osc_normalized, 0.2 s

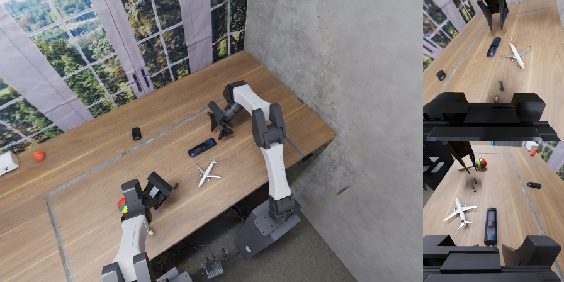R 424 -249 60, 1 76 -65, 100 -3 -1, 55. L 331 93 59, 41 -67 -61, -91 -30 -28, 35. Camera -48 97 991, 42 -28 -86, -56 -83 0

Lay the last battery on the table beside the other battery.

[0.000, 0.000, 0.000, 0.000, 0.000, 0.000, -0.51, -0.028, 0.038, 0.090, -0.001, 0.000, 0.005, -0.07]
